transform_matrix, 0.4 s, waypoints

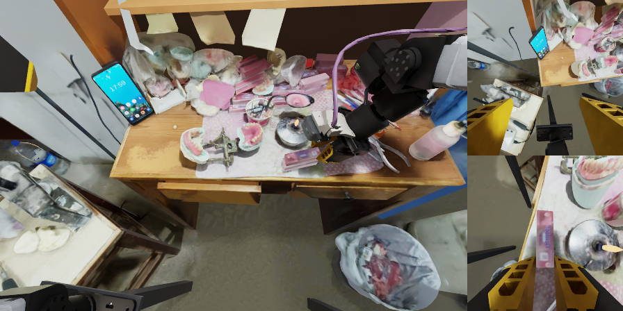R 356 -124 210, -14 51 -85, 94 33 5, 21. L 279 347 454, 46 -2 -89, -4 -100 0, 93. Camera 108 12 612, 48 11 -87, 12 -99 -6
right matrix: -0.300 0.944 -0.136 0.356 0.793 0.326 0.514 -0.124 0.530 0.047 -0.847 0.210; gripper: 0.021
left matrix: 0.888 -0.039 0.459 0.279 -0.033 -0.999 -0.020 0.347 0.459 0.002 -0.888 0.454; gripper: 0.093

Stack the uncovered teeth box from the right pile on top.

right matrix: -0.292 0.945 -0.148 0.353 0.794 0.326 0.513 -0.124 0.533 0.032 -0.845 0.208; gripper: 0.014
left matrix: 0.887 -0.039 0.459 0.279 -0.033 -0.999 -0.020 0.346 0.460 0.003 -0.888 0.454
